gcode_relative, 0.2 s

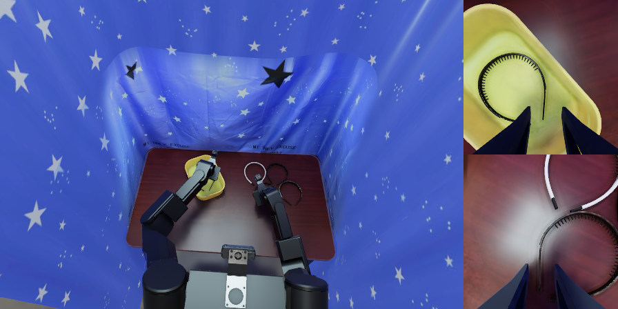R 508 -103 56, 43 24 -87, 48 -88 0, 27. L 586 140 97, 33 -11 -94, -27 -96 2, 33. Camera -105 24 1283, 57 2 -82, 7 -100 3

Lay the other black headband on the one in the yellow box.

T1 G91 G1 X0.0 Y0.0 Z0.0 A0.0 B0.0 C0.0 S28.5
T2 G91 G1 X5.6 Y7.4 Z15.1 A0.0 B-0.1 C0.1 S34.3
